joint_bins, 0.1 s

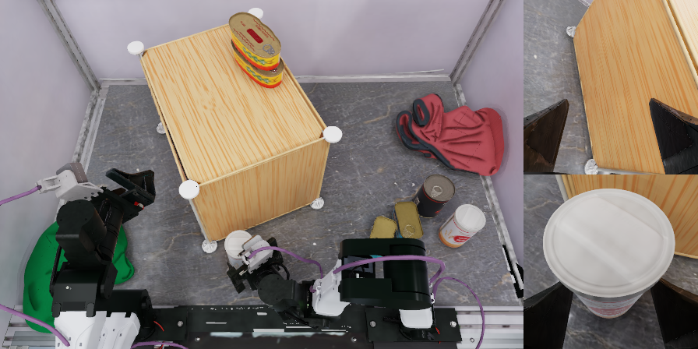R joints 85 110 30 63 46 11, 153 75 48, 77 60 -21, 62 -79 3, 75. L joints 0 21 33 -23 -2 -35, 237 292 254, 98 4 -20, 15 -82 56, 84. Camera -156 1 961, 50 3 -86, 1 -100 -3

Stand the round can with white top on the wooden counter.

128 129 128 130 128 127 136 128 128 128 128 128 128 255
